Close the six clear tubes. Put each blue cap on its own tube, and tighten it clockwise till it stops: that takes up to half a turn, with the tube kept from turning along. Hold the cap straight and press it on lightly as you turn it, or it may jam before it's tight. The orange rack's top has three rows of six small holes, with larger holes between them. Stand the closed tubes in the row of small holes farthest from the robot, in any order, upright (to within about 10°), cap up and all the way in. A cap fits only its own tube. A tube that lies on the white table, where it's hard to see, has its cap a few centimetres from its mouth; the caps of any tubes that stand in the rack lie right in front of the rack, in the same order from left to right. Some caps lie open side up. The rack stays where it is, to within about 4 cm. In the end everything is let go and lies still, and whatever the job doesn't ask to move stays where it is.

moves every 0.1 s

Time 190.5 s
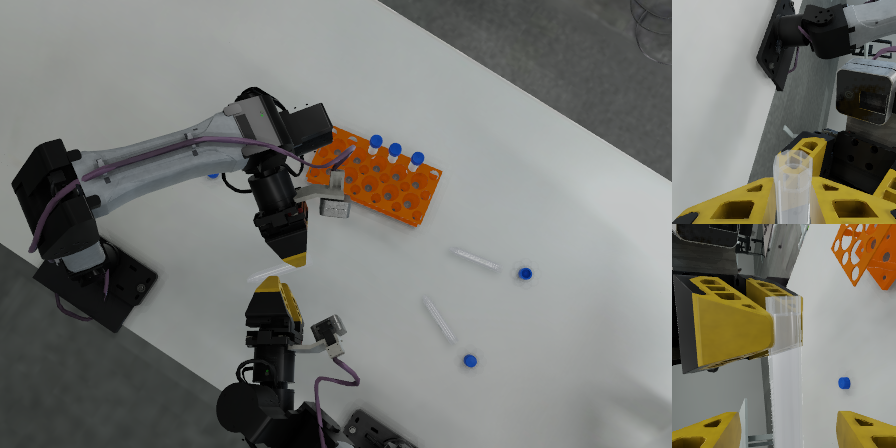C585 R478699247498525597519595476043 L489697254530540413504409459015

R497502512501500504500 L500503498
R494501508501498504500 L500502499
R494499507500497503500
R493499507500496503500
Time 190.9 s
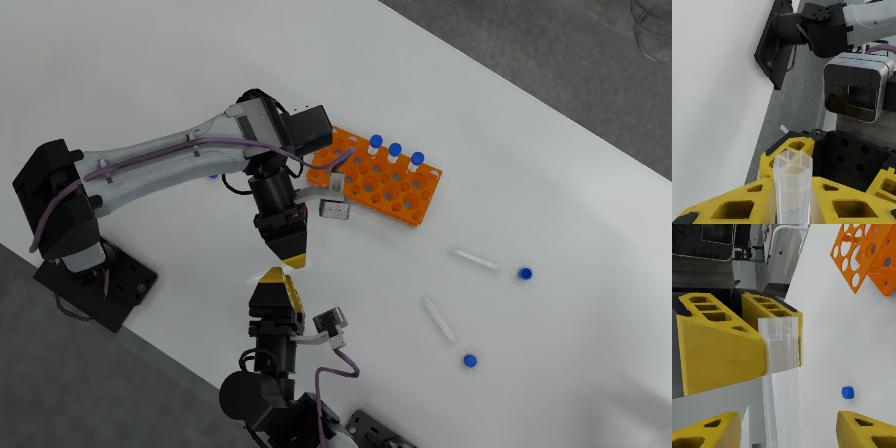C585 R479700250500524597517596476043 L489698253529540413504409460015

R494499506500496502500
R493499507500496502500
R492499508500496501500
R492499506500496501500
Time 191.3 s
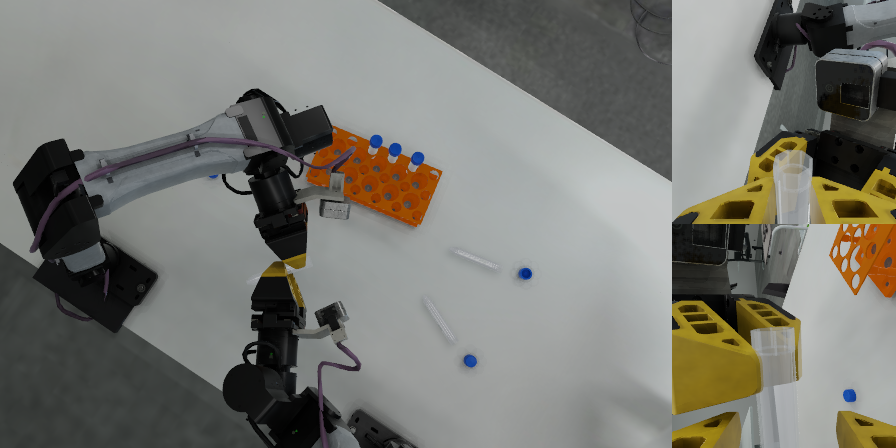C585 R479701252500525597516596476043 L489698253529539413504408460015

R491497504500496501500
R491494502501496501500
R492494502501496501500
R492494502501496501500
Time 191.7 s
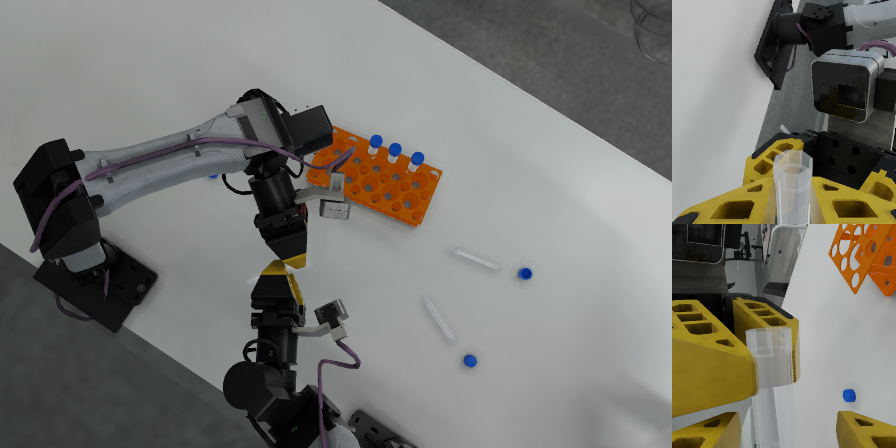C585 R479701252499524597515596476043 L489698253529539413504408460015

R492495501500496500500
R493496501500497500500
R493496501500497500500
R493496501500497500500
R493496501500497500500
R493496501500497500500
R493496501500497500500
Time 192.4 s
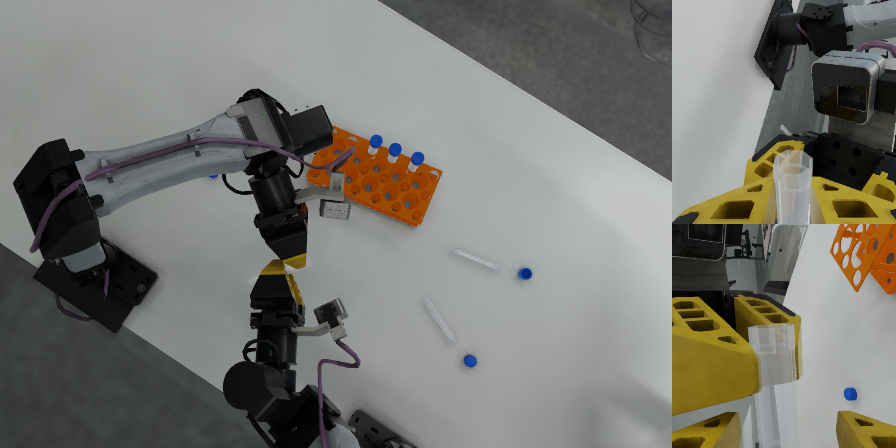C585 R478701252498524597515596476043 L489698253529539413504408460014

R494496501
R496497501
hold
hold
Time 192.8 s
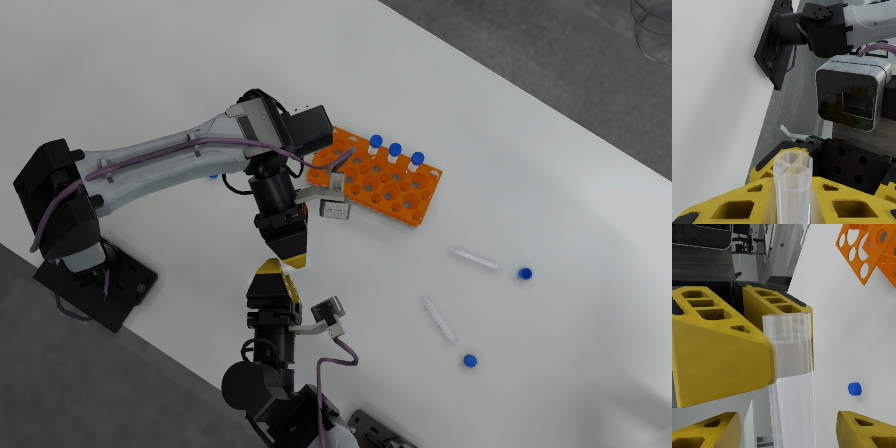C585 R477700253497524597516596477043 L489698253529539413504408460014

hold
hold
R500500500500500500492
R500500500500500500492
R500500500500500500484
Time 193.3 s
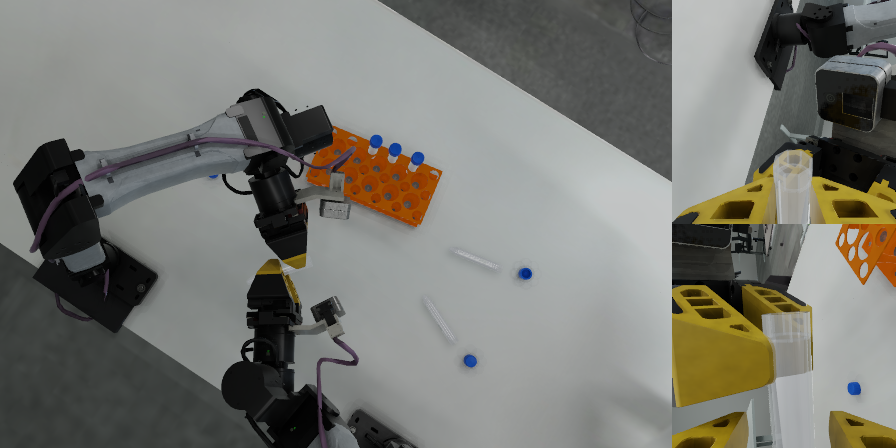C585 R477700253496524597516596477034 L489698253529539413504408460014

R500500500500500500484
R500500500500500500484
R500500500500500500485
R500500500500500500488
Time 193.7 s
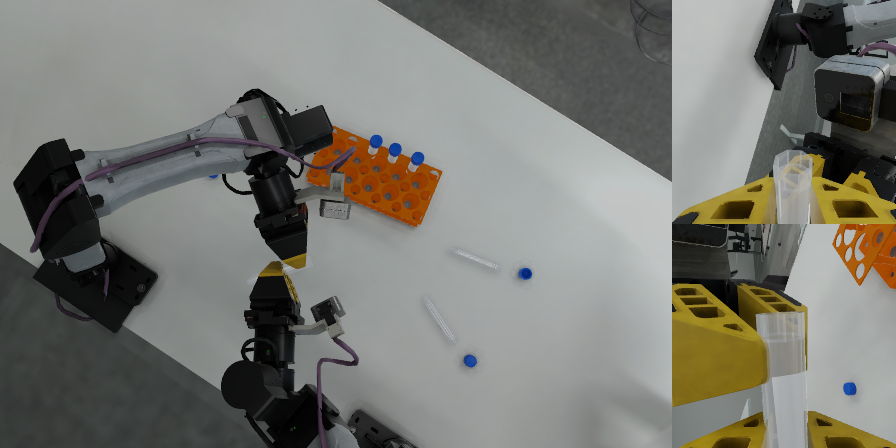C585 R477700253497525597518595476013 L489698253529539413504408460014

R500498500501500501491
R500498500501500502491
R500498500501501503495
R500498500501501503495
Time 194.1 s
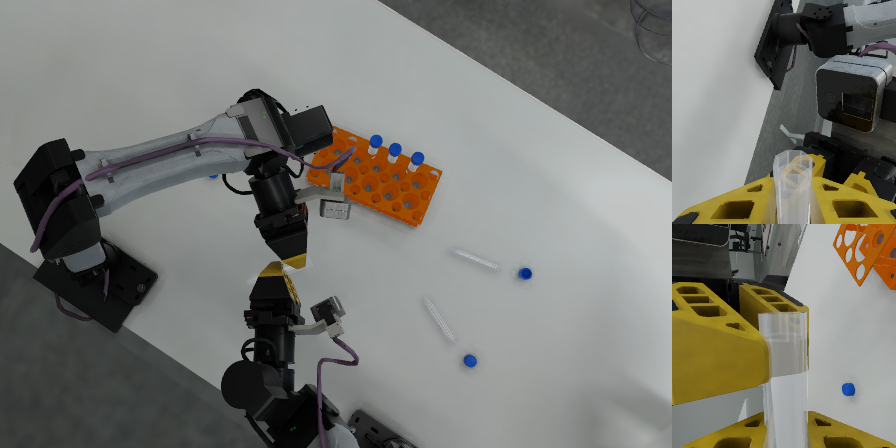C585 R477700253497525597518595476013 L489698253529539413504408460014

R500498500501501503495 L500500500500500500529
R501498501 L500500500500500500529
R501498501 L500500500500500500521
R500498500
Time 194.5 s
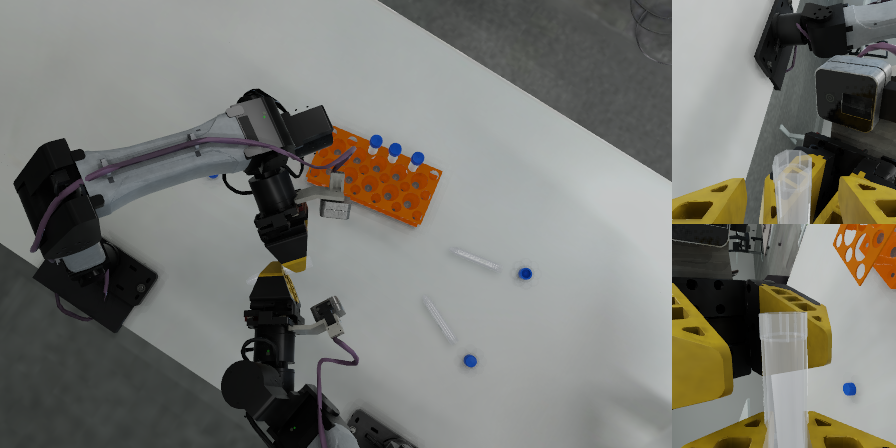C585 R477700253496525597518595476013 L489698253529539413504408460041

R500498500
R500498500
R501498501 L495498511502500501500
R501498501 L490496523503499503500
R501498501 L483503527507499508500
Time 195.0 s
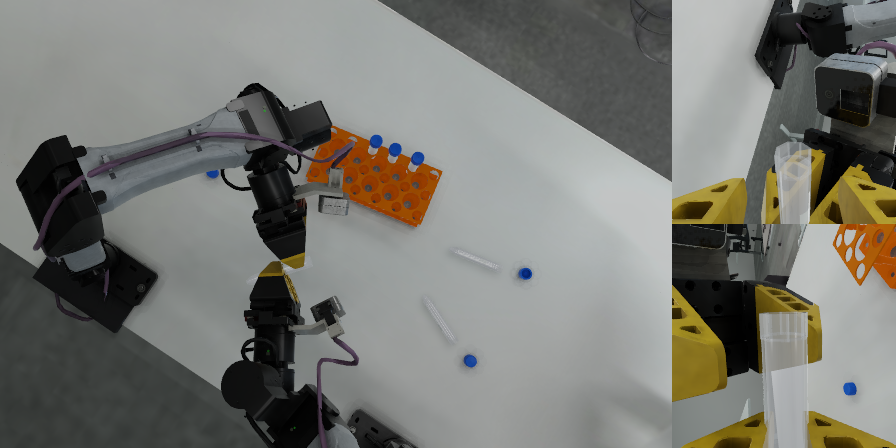C585 R477700253496525597517596476013 L488697256530540413505409460041

R500498500 L477512528511498513500
R500500503499496494490 L471523522514498518511
R501503506497492487490 L469529518517497521511
R501505508495488481490 L467531519519494523506
